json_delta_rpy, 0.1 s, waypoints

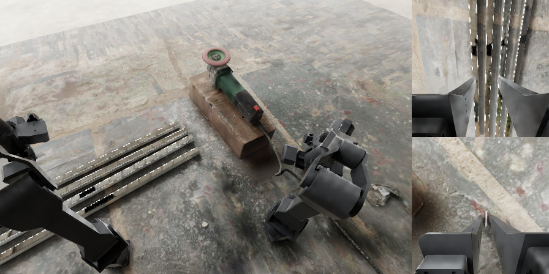R 187 -386 14, 26 -6 -96, -43 -90 -6, 13. L 229 416 176, 0 0 -100, -91 -41 0, 34. Camera -118 3 709, 56 -9 -82, -14 -99 1

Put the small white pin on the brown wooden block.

{"right": {"position": {"x": -0.4, "y": -0.3, "z": -2.0}, "rotation": {"roll": -0.1, "pitch": 0.0, "yaw": 0.8}, "grip": 0.00}, "left": {"position": {"x": 0.5, "y": -0.2, "z": 0.2}, "rotation": {"roll": -0.3, "pitch": 0.2, "yaw": 0.5}}}
